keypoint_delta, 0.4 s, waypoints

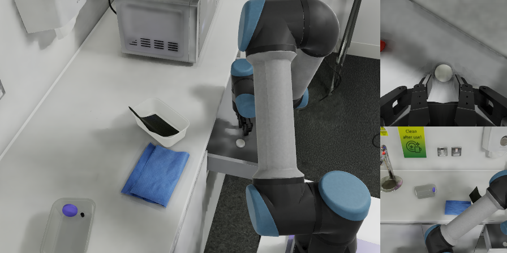R 195 1207 1145, 10 100 2, 25 -1 -97, 36. Camera 1041, 0 72 69, 100 0 0

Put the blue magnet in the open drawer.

R501494502501501497498501506
